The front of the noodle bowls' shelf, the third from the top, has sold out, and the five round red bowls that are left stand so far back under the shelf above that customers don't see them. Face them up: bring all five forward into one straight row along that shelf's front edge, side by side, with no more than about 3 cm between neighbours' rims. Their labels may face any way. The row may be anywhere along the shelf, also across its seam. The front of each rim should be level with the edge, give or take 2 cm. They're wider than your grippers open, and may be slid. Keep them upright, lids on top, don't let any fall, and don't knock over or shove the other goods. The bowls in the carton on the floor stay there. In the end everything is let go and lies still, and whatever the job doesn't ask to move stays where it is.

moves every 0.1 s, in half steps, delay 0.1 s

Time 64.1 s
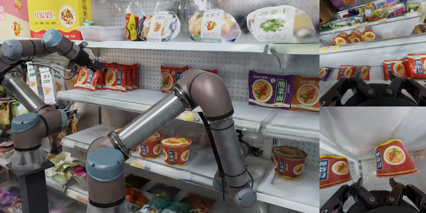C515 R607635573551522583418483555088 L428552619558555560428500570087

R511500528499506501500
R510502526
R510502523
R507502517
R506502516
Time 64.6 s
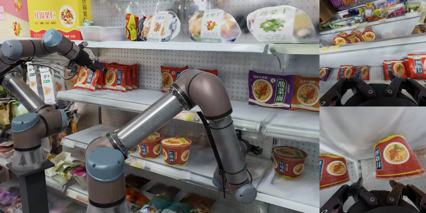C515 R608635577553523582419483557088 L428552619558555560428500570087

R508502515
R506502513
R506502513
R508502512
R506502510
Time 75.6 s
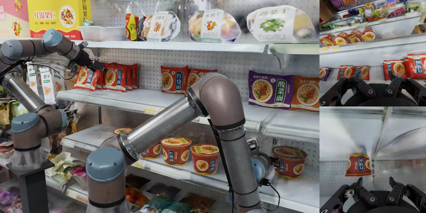C515 R618636543549519585414497550088 L428552619558555560428500570087

R682500440512486519500
R681490433513486518500
R663484433512488516500
R625482445511490512500
R583486461508494509500
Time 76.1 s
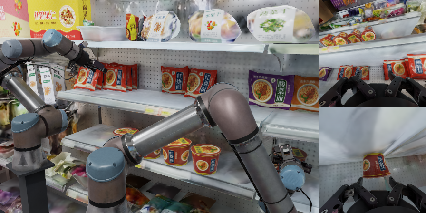C515 R643636535541518589411487544088 L428552619558555560428500570087

R548490476505496506500
R525494486
R512498492
R507498496
R503500497
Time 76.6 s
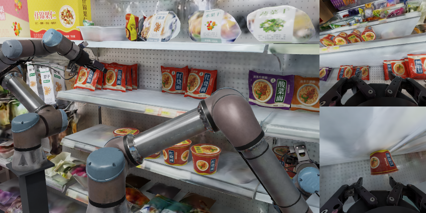C515 R651635531539517591411483542088 L428552619558555560428500570087

hold
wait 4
R505500512
R510500523
R514500533
R516498542
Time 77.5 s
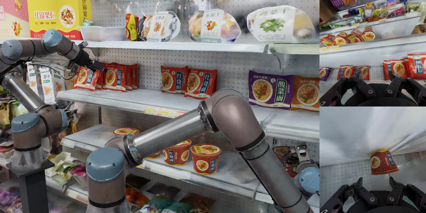C515 R652635532539517591411483541088 L428552619558555560428500570087

R519498545
R519498545497500500500
R520500546
R518500548
R518500548
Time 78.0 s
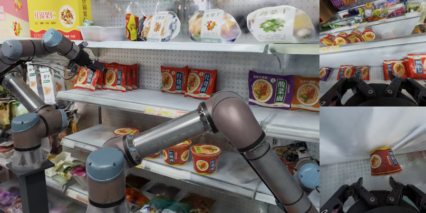C515 R654634538539518590411483542088 L428552619558555560428500570087

R518500548
R518500548
R520500546
R520500546
R519500545
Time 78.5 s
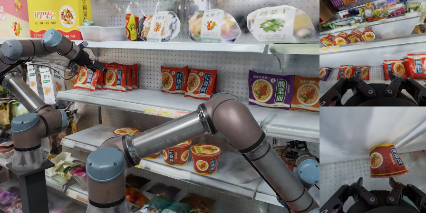C515 R657634545539518590411483542088 L428552619558555560428500570087

R517500544
R516500539
R513500536
R514500533
R512500529
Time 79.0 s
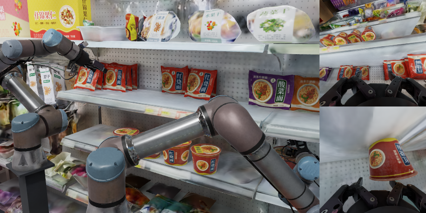C515 R660634551539518590411483542088 L428552619558555560428500570087

R511500528499500501500
R510500523
R509500522
R506500519
R507502517497500503500
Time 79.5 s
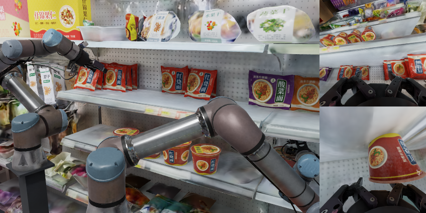C515 R661634555539519590411483542088 L428552619558555560428500570087

R506502516
R505504514
R505502514496500501500
R503502513
R505502512
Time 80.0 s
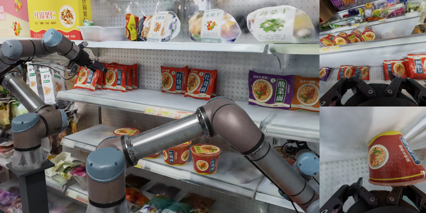C515 R662635557538521590411483542088 L428552619558555560428500570087

R504498510496500501500
R504496510
R502496509
R502496506
R501498504
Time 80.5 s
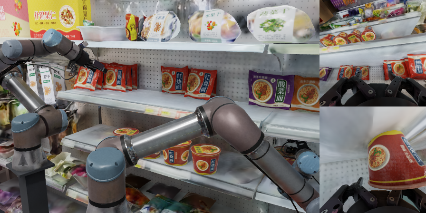C515 R663636558538522590411483542088 L428552619558555560428500570087

R501500504
R501500504
R501502504
R501504504
R501508504
R501506504
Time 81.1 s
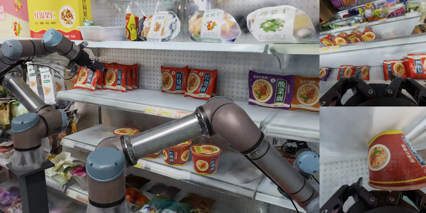C515 R663636559538523590411483542088 L428552619558555560428500570087

R500504503
R500504503
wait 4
R497502500
R497502497
R492502491
R487502485500496500500
R484500479
R483500475500494500500
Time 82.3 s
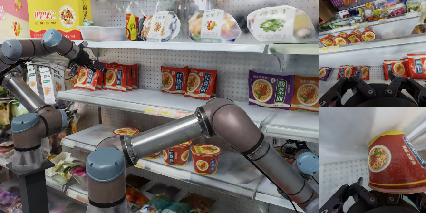C515 R662637558538522590411483542088 L428552619558555560428500570087

R483500475
R482500473500494500500
R482500473
R482500473500494500500
R483500472
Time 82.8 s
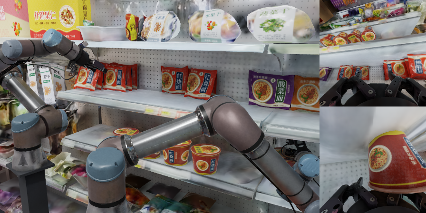C515 R659637555535522591409483539088 L428552619558555560428500570087

R483500472499494501500
R483500472
R483500472499496501500
R483500472500496500500
R482500473500494500500
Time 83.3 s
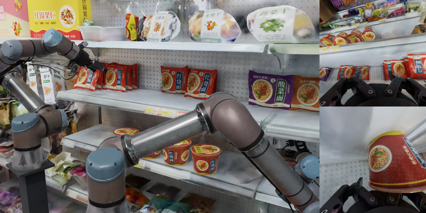C515 R657637551532523592408483536088 L428552619558555560428500570087

R486496478504496502500
R491492484505498503500
R486492496505488506500
R478492506505476509500
R469494517505464512500
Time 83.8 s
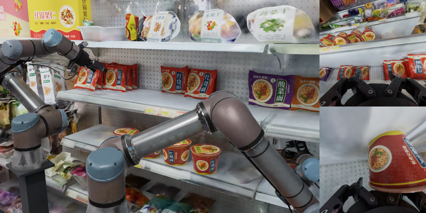C515 R655637549529521593408482533088 L428552619558555560428500570087

R466492522505456512500
R462492523506454513500
R466492522506456510500
R466490519506462510500
R459492517505472506500
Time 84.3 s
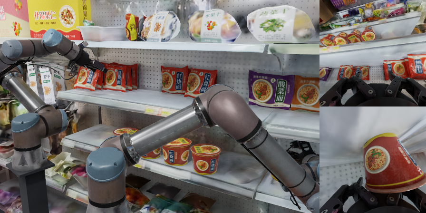C515 R651637551509521597404475514088 L428552619558555560428500570087

R454492514504480504500
R447492510503486503500
R447494507501492501500
R446494505
R447496504
